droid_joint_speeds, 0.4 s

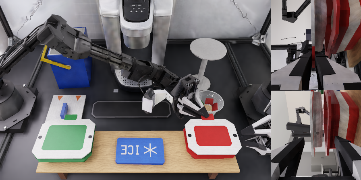R joints 95 13 67 -85 91 -101, -184 -277 142, -1 100 -1, 1 -1 -100, 41. L joints 5 53 -23 -105 64 -147, -115 -190 152, -82 -57 0, 1 0 -100, 3. Camera -497 0 668, 68 1 -74, 0 -100 -1

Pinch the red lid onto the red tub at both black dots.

[0.00, -0.01, 0.00, 0.00, 0.00, -0.01, 0.31, 0.00, 0.01, 0.00, 0.00, 0.00, 0.00, 1.00]
